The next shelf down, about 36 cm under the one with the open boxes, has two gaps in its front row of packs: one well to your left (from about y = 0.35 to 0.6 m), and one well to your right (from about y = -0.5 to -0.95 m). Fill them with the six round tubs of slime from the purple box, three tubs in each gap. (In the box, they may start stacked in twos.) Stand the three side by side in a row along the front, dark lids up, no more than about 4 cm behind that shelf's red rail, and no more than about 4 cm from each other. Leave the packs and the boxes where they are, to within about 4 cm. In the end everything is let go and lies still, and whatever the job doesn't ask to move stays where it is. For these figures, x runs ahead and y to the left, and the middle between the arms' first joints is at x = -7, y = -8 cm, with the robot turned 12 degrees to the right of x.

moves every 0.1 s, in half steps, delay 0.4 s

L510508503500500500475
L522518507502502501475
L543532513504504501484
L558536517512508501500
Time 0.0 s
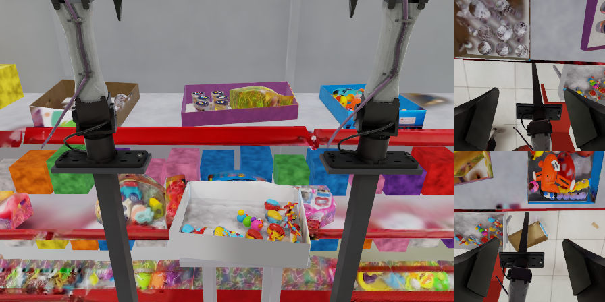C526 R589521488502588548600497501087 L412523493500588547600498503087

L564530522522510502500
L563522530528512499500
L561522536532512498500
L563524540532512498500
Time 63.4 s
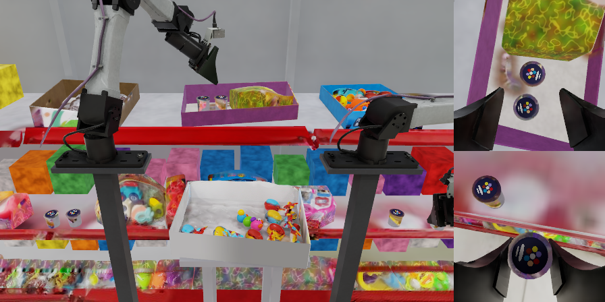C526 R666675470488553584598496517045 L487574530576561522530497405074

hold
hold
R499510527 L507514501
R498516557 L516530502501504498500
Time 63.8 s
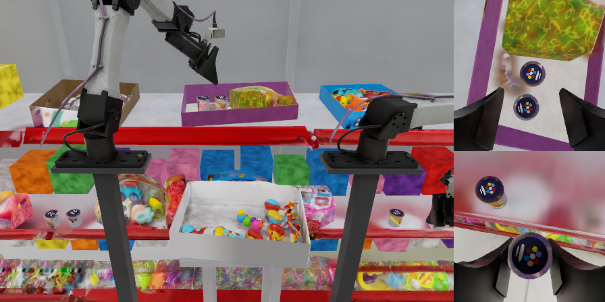C526 R665676470487553584599497517045 L487574530576561522530497405074

R498522580 L523544503
R503532589501502493490 L527568501497506500500
R518534580500504490490 L527582498494504501500
R536528564501508488490 L521578496493504502500
R547524547501508486490 L518570496
R551520535501508483490 L515566497
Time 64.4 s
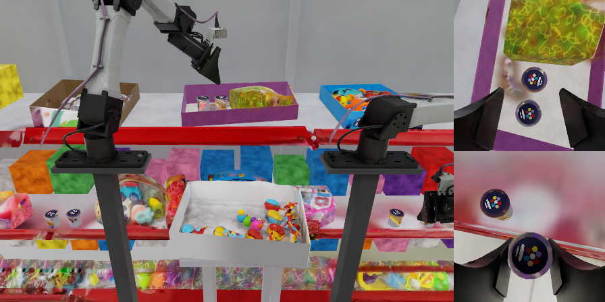C526 R660678478483553583598502519045 L489575532577560522528499404074

R548520530501508483490 L514562498
R541518525498506483490 L511560496
R539514521498504483490 L505552494494498501500
R539510518498504483490 L502548494
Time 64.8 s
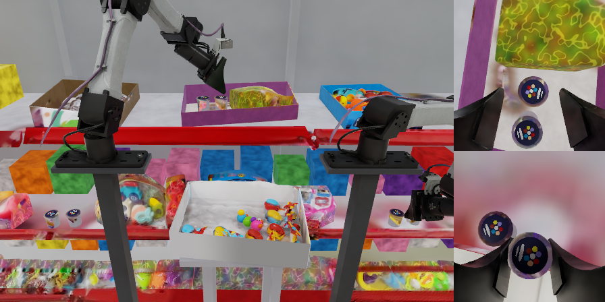C526 R657684487481552583598505520045 L494583532577560520526499403074

R542508515499504482490 L502548491493498502500
R539510513501504483490 L501552488492500504500
R537512511501504483490 L503554487492500504500
R536512513501504483490 L501552488492500504500
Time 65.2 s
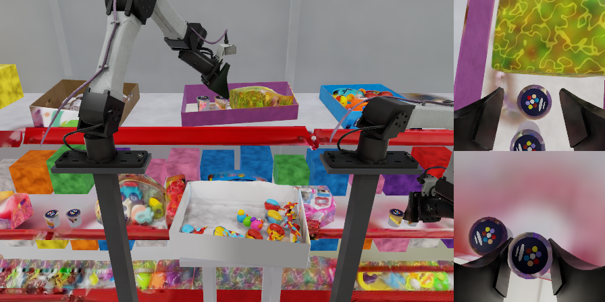C526 R657687489482552584598505519045 L497587533578559521526499403074

R536508513499504482490 L500546490493498502500
R536506513499504482490 L497540490493498502500
R535506510498502483490 L496534489495498503500
R535506507498502483490 L493534487495500503500
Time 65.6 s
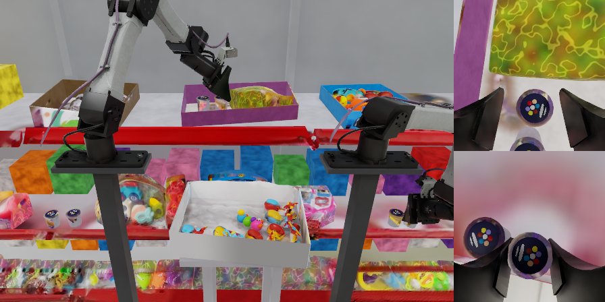C526 R657689490482552584598505518045 L498590534578559520526499403074

R535506507497504485490 L494536485492500504500
R532506505497504485490 L492536484492500504500
R528506504497504488490 L493532487492500504500
R524504501499502489490 L493524489495500503500
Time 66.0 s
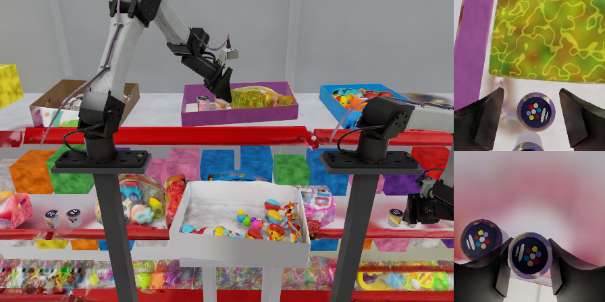C526 R657689491483551584598504518045 L499591534578559521527500404074

R516504500498502493490 L497510495
R511504499
R507504498
R504502498
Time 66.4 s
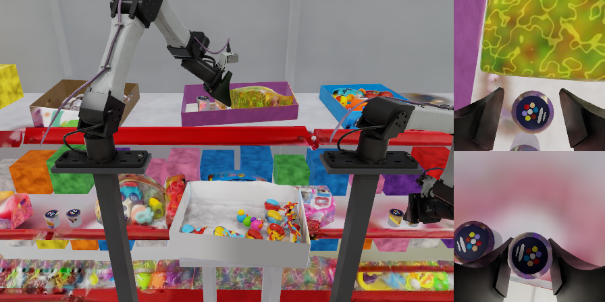C526 R660689492485552584598500517045 L498594533577560520527498404074

R502502497
R500502497
hold
hold
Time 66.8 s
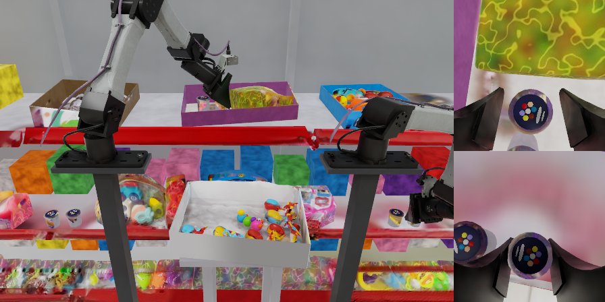C526 R662690492487552584599498517045 L498596532577561519527497404074

R500502497
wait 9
R498502499500500500516 L500498500500500500460
R498502499500500500516 L500498500500500500460
R497500500500500500513 L500498500500500500475
R501490506 L500498500500500500490
R502486507 L500498500500500500490
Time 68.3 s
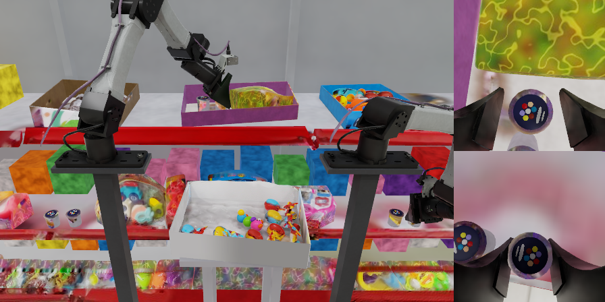C526 R662690492487552584599497517045 L498596532577561519527497404074

R502486507 L500498500500500500490
R504488498 L500484500
R505488491 L500468500
R506488479 L500444500
